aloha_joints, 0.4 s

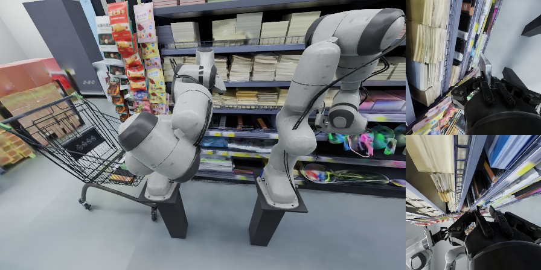R joints -97 0 36 -156 64 100 111, 322 -434 165, 62 70 -35, -23 -26 -94, 35. L joints 21 -79 -56 -153 -50 104 -104, 285 75 293, 29 5 -95, -93 -20 -30, 14. Camera -526 -7 689, 80 11 -58, 10 -99 -6
[0.366, -1.375, -0.970, -2.679, -0.876, 1.808, -1.817, 0.16, -1.696, 0.002, 0.624, -2.726, 1.110, 1.745, 1.944, 0.40]

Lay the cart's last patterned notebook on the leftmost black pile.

[0.268, -1.492, -1.258, -2.709, -0.971, 2.020, -2.113, 0.00, -1.696, 0.002, 0.624, -2.726, 1.110, 1.745, 1.944, 0.40]
